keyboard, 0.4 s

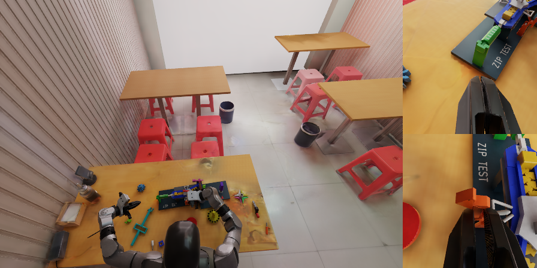R -110 1004 374, -77 63 -3, -14 -13 98, 7. L -379 954 357, 68 50 54, 66 -10 -74, 0. Camera 1085, -2 74 67, 100 3 0

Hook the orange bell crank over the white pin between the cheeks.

R> f2 s2 i7 j1 x7
